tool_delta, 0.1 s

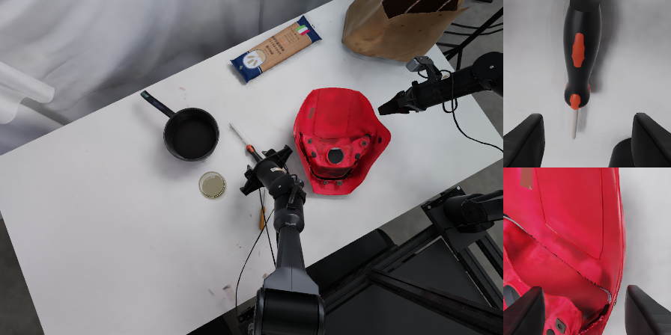R 353 746 302, -60 80 -4, 74 58 35, 42. L 18 822 176, -26 83 49, -73 16 -67, 48. Camera 896, 0 98 19, 100 0 0

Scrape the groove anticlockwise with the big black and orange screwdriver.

R500500500500500500499 L503494507498500507499
